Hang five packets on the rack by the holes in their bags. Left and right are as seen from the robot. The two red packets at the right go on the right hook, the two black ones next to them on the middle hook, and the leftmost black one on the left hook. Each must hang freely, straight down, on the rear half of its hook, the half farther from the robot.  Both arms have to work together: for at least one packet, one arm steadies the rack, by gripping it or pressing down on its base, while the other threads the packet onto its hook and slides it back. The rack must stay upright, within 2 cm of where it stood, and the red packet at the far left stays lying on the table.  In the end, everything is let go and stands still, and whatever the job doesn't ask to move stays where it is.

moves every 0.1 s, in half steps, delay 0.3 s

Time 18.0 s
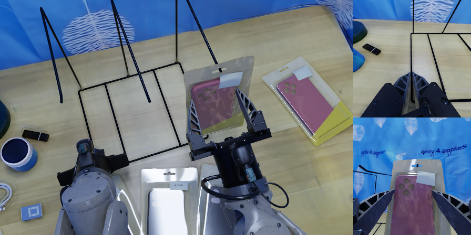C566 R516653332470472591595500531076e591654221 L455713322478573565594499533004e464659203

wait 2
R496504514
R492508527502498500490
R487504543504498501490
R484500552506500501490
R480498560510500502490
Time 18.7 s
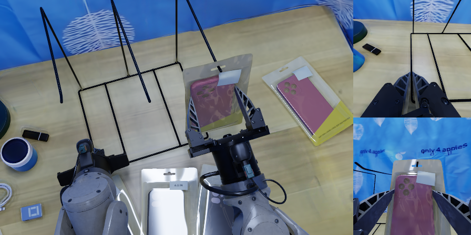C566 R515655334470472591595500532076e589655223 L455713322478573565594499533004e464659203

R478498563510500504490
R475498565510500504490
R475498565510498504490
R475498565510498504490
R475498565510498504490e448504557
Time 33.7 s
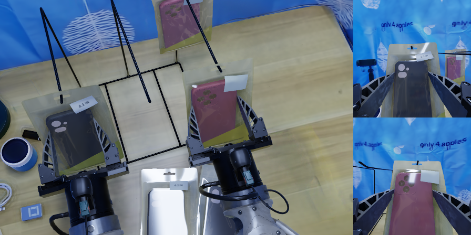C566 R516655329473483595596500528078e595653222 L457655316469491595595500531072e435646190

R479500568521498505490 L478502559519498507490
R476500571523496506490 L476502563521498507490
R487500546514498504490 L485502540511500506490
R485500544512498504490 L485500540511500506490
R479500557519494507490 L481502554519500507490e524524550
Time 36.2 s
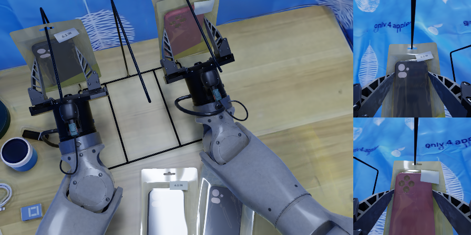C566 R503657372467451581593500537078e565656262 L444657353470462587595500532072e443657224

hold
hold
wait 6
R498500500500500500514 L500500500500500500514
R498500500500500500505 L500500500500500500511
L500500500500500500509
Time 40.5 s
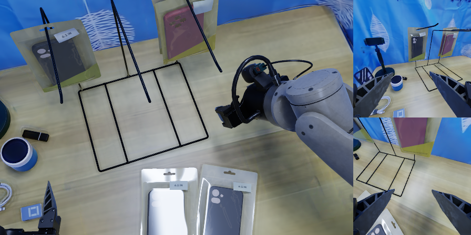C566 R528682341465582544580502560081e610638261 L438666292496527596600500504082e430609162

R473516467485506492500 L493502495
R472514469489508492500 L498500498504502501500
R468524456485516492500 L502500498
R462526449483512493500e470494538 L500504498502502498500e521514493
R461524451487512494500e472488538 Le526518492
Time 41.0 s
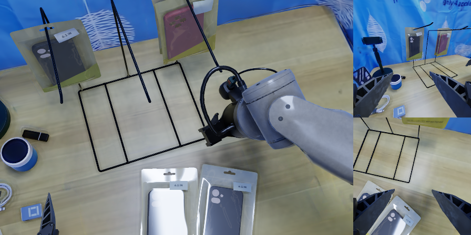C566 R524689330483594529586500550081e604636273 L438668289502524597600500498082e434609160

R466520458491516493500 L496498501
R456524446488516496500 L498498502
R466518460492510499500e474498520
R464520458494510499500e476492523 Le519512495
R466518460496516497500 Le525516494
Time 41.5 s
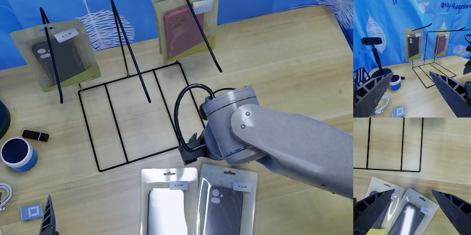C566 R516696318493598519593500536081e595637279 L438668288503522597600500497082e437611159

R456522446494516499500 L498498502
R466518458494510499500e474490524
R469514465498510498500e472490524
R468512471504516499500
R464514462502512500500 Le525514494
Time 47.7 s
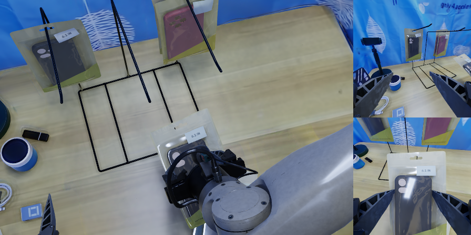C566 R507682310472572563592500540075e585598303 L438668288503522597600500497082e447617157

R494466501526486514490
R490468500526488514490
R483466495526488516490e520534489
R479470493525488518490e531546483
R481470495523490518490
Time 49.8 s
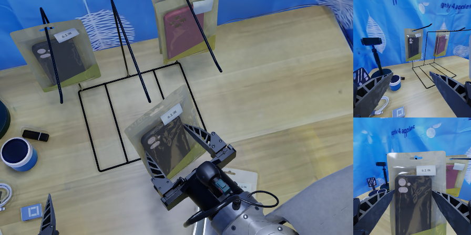C566 R495657312437513577577500563075e593609298 L438668288503522597600500497082e447617157

R502504514
R500502510
R499500508
R496500512e514512488
R496498510e519514485
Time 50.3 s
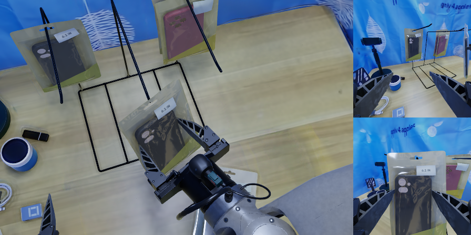C566 R492657315437513576577500564075e595611296 L438668288503522597600500497082e447617157

R503504509
R499506508
R498508510
R497506506
Re507510493
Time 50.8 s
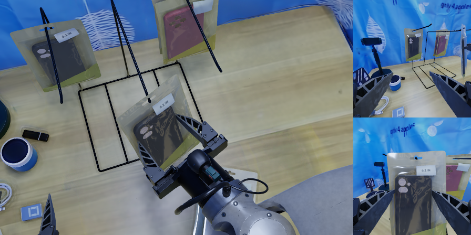C566 R492658317437513576577500564075e597613295 L438668288503522597600500497082e447617157

Re507510493
hold
hold
hold
hold
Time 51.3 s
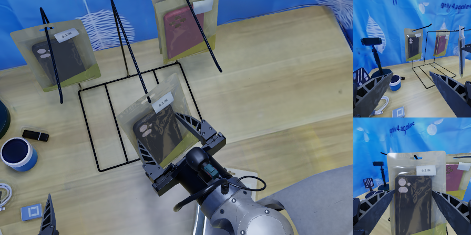C566 R491658318437513576577500564075e597615294 L438668288503522597600500497082e447617157

R496504512502500502490
R492510523503502505490
R484508540509508507490
R474504549513510510490
R467502553516512513490e463552492
R467502557518514513490e462560486
R471508556516516513490
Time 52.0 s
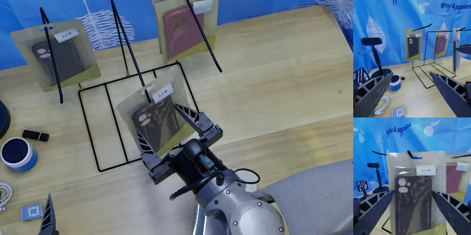C566 R490660324440507580580500560075e594617294 L438668288503522597600500497082e447617157

R471504556516516513490
R469502558517516511490
R469500558515516508490e447552477
R477500533507510505490e472544473
R488508526500510502490
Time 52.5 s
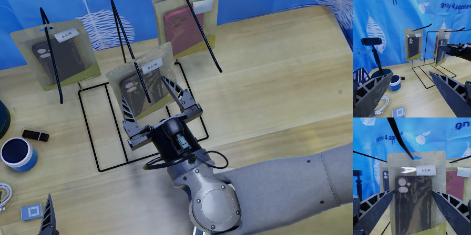C566 R483660340452487587587500549075e582629293 L438668288503522597600500497082e447617157

R485502532500510500490
R482496534502508502490
R484496524500506502490e480518489
R492498515e490518486
R496502510500504502490
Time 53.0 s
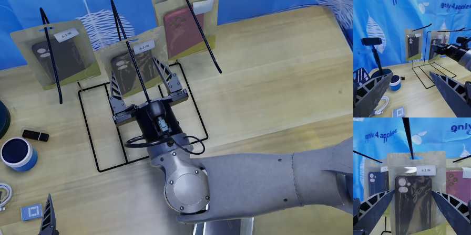C566 R479660351461481590592500539075e573635290 L438668288503522597600500497082e447617157

R494502511
R490498511500502500490
R492498511
R492496511500502500490
R494496513e491510493
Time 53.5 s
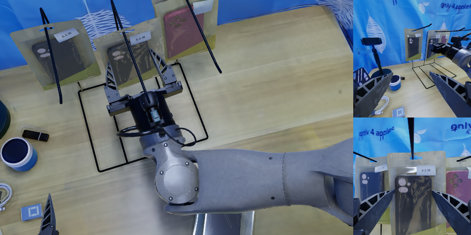C566 R477660355464480591593500536075e570638288 L438668288503522597600500497082e447617157

R494498511500502502490e491510491
R499504506
hold
hold
hold
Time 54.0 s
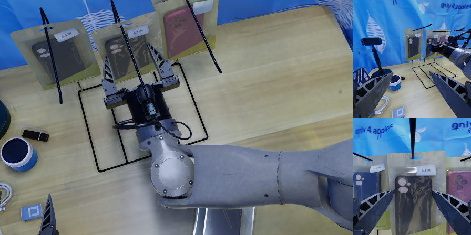C566 R476659358466480592594500535075e568639288 L438668288503522597600500497082e447617157

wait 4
R500500500500500500514
R500500500500500500508
R500500500500500500506
hold
hold
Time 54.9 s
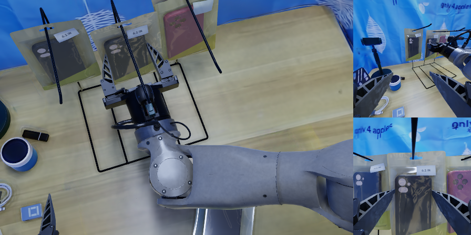C566 R476659358466480592594500535078e568639287 L438668288503522597600500497082e447617157

hold
R512506474496496497500
R527512448492492497500
R547524447485494494500
R561532459481498491500
R564530466479498491500e579498476
R544522479487500492500e554502478
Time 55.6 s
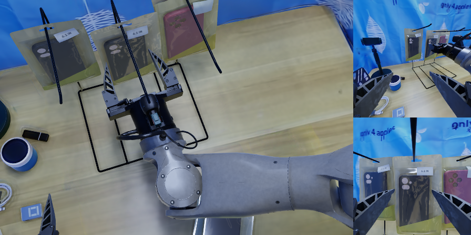C566 R478660351463485591592501538081e574639287 L438668288503522597600500497082e447617157

R550520480485504494500
R557524471479506491500
R562524469477506490500
R560526469477508490500
R562528467477510490500e548498467
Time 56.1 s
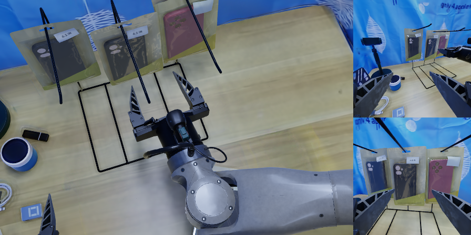C566 R490667343462502592592501538081e588638283 L438668288503522597600500497082e447617157

R553524470479508493500e542502466
R554528466477510492500
R557530462475512492500
R545524471479510495500
R544524468479510493500e523504469
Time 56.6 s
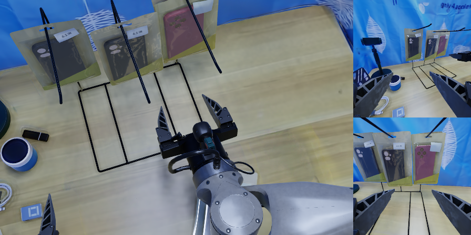C566 R504673335470525592595500531081e599636277 L438668288503522597600500497082e447617157

R549528461475514492500e524508463
R540526466479512495500
R536526465480510497500
R543532458474514496500
R532524467481510495500e511510469
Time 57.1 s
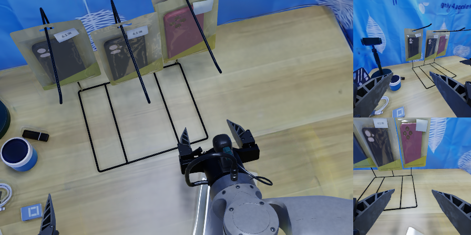C566 R516681326481545587598500521081e605636271 L438668288503522597600500497082e447617157

R526522466482510497500e508516465
R534538449472516498500
R524528461480512499500
R518526464482510499500
R522538451474516498500e495522465
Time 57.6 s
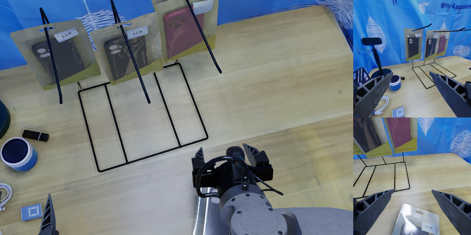C566 R524688317492563578600500510081e607638265 L438668288503522597600500497082e447617157

R514526464482512499500e495522465
R502528464482510501500
R502532464482510501500
R501528470484510501500
R502522476488508500500e488522464
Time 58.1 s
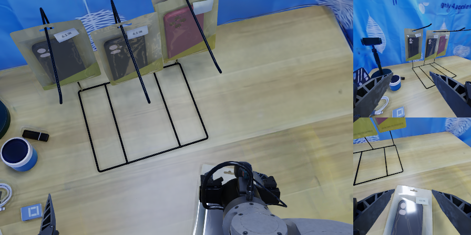C566 R529696307501576565600500499081e607642259 L438668288503522597600500497082e447617157

R497518483490506500500e485526457
R493522481490506500500
R494518487494506501500
R494516487494504501500
R495512493494502499500
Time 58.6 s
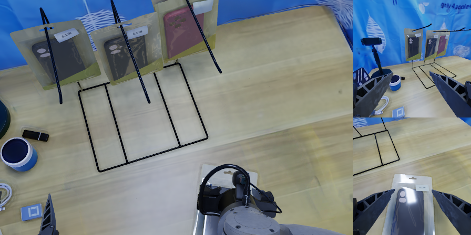C566 R529702301505583555600500491081e604647253 L438668288503522597600500497082e447617157

R497510495496502499500
R495510491496504501500
R495510493496504501500
R497506495
hold
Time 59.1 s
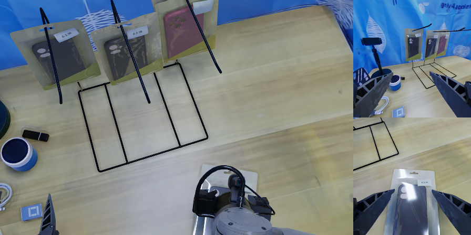C566 R528705299506586551599500488081e600650247 L438668288503522597600500497082e447617157

Re498504489
Re498504489
hold
hold
hold
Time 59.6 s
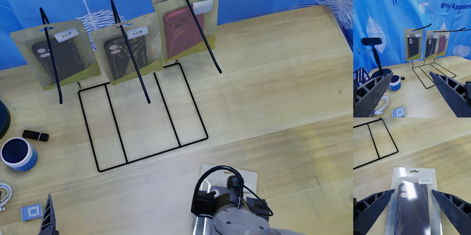C566 R527706298506587550599500487081e599651246 L438668288503522597600500497082e447617157

R500504500
R500510500
R500512500
R500510500e491508478
R498510498e488510472
R499514494
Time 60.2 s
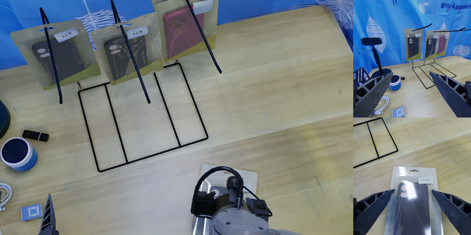C566 R527707298506586550599500487081e599651245 L438668288503522597600500497082e447617157

R499514496
R500508500
R500508500e489508478
R500510500e488508472
R501510494
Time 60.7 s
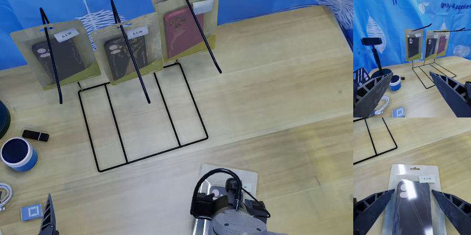C566 R527710298506587550599500487081e598652242 L438668288503522597600500497082e447617157

R501508496
R500508500
R500506500e491506482
Re491504482
R501502494
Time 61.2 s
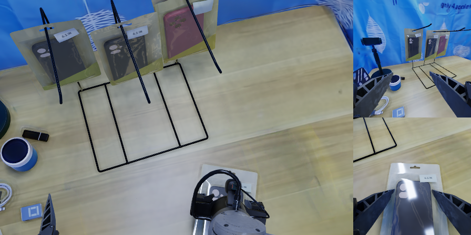C566 R527712298506587550599500487081e597653238 L438668288503522597600500497082e447617157

hold
hold
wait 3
R500500500500500500460
R500500500500500500460
R500500500500500500460
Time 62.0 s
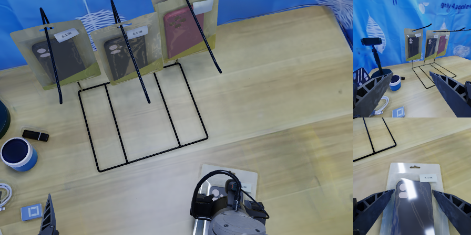C566 R527712298506586550599500487081e596654236 L438668288503522597600500497082e447617157

R500500500500500500460
R500500500500500500460
R501480504498498500490
R502460511498496500490
R498444540510486500490
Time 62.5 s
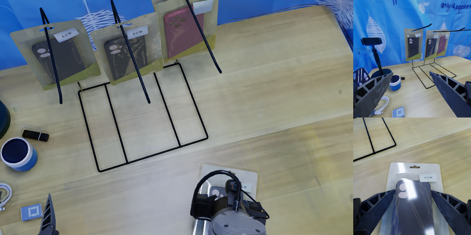C566 R527712298506586550599500487072e596654236 L438668288503522597600500497082e447617157

R494440562518476499490e513494506
R492444562526476500490e512492500
R487450546528482502490
R484456536528482500490
R480454535530480501490
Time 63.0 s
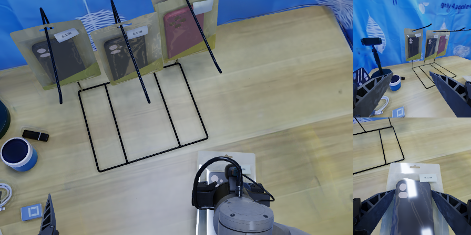C566 R526702306500583556600500500072e598652238 L438668288503522597600500497082e447617157

R479454531532480503490
R479456527532482505490e522486501
R478458521530482505490e520486499
R479462515529484507490
R476462512529482507490
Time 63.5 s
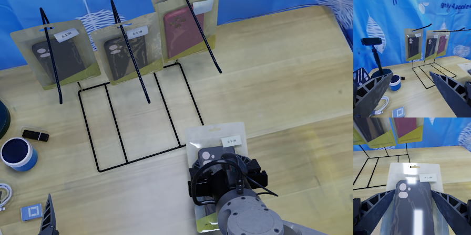C566 R520690315486564575598500518072e604649241 L438668288503522597600500497082e447617157

R476462510529482507490
R476460508531484509490
R475462506529484509490
R473464502529484511490
R474462500531484511490
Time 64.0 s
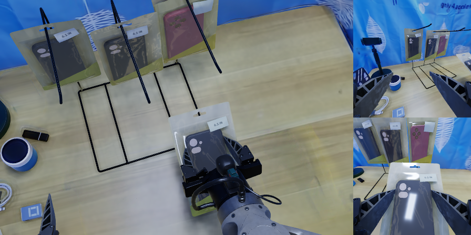C566 R513679318469540586594501533072e608645242 L438668288503522597600500497082e447617157

R473464494529484511490
R471462491528484513490
R468462487528484515490e493508493
R468462485528486517490e487512492
R466462482525488518490
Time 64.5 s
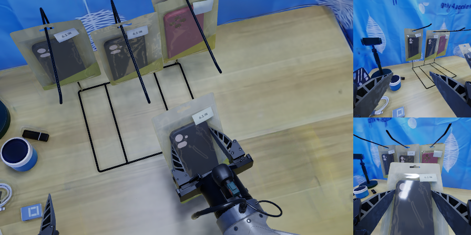C566 R506669318453512588588500547072e610644243 L438668288503522597600500497082e447617157

R461460480525488518490
R463458488524492516490
R466460497520496515490
R480474501511498510490
R491490503
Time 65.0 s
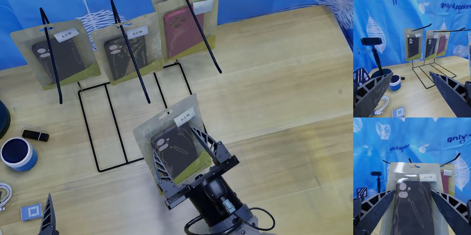C566 R497659313443483581582500558072e607647243 L438668288503522597600500497082e447617157

R500494502
R498494500
R498494500
R498494500
R500496500
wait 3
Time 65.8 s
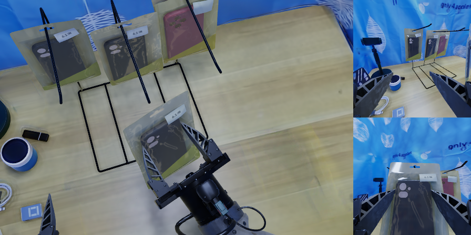C566 R494655313443475578581500559072e603649244 L438668288503522597600500497082e447617157

R491494507
R482490511
R485492508
R493496509
R496502515
R498502512
R498500512
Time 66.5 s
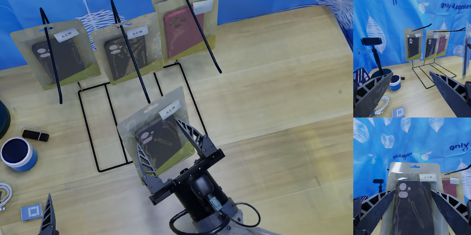C566 R491654314443474578581500559072e601650245 L438668288503522597600500497082e447617157

R498500512
R498500510
R498504510
R498506512
R498506514
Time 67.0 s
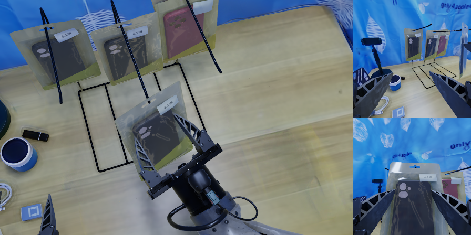C566 R491654317443475578581500559072e600650246 L438668288503522597600500497082e447617157

R498504510
R501502504
hold
hold
hold
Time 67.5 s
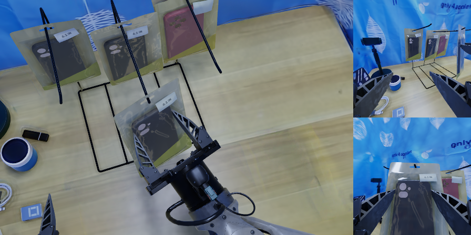C566 R490655318443475578581500559072e599651247 L438668288503522597600500497082e447617157

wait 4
R496506512502502500490
R490512523504502501490
R482506540509506506490
R475500553515510510490
R472498562517514511490
R470496564517516511490
R469496566517518511490
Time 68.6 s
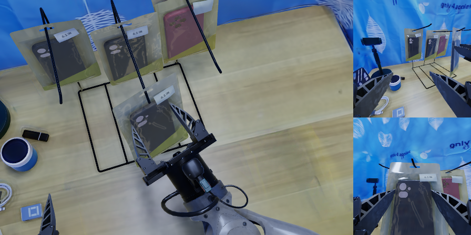C566 R488657324446469579583500556072e593653249 L438668288503522597600500497082e447617157

R470496562517516511490e400514518
R478496539509510506490e434508510
R481498533504508503490
R484496536504510503490
R486496536502510502490
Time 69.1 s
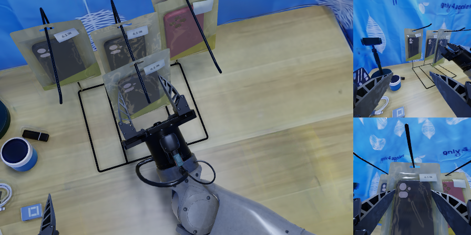C566 R482657339460454579589500545072e573658254 L438668288503522597600500497082e447617157

R486496526502506500490
R491496517
R494496515500504500490
R494496515
R492496513
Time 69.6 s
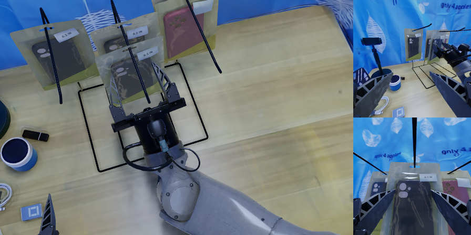C566 R479657346466452581592499539072e563658258 L438668288503522597600500497082e447617157

R494496513
R494496513500502500490
R494496513
R494496511500504502490
R497496508
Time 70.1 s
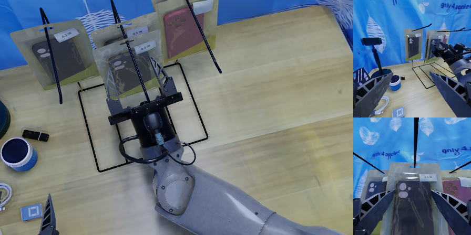C566 R478657350467452581593499537072e560657259 L438668288503522597600500497082e447617157

R498496502
hold
hold
R500498500502500500514
R500498500502500500511
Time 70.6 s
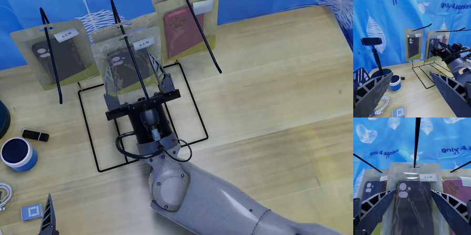C566 R477657351469452582594500535072e558657260 L438668288503522597600500497082e447617157

R498498502500500500509
hold
hold
hold
hold
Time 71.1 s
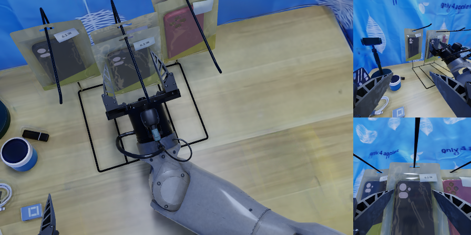C566 R477656352469452582594500535081e558657260 L438668288503522597600500497082e447617157

R507502479
R515504458
R526516441496500497500
R529522434493500495500
R523520445492498497500
R522522451490498496500
R522522453490498496500
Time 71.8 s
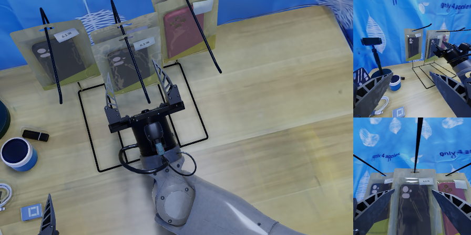C566 R480656343469452582594500535081e563658255 L438668288503522597600500497082e447617157

R519522454490498496500
R518518464492498497500e526502462
R512512478e515502472
R513514484496500497500
R511512483496498497500
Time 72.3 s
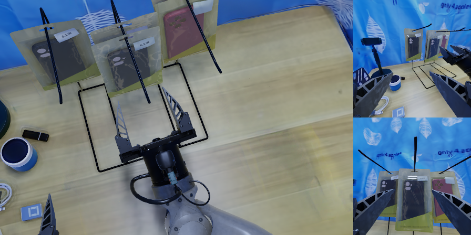C566 R484660332467459585593500537081e573660247 L438668288503522597600500497082e447617157

R509512481
R506510485498496500500
R506510487
R506508487498498498500
R504508485
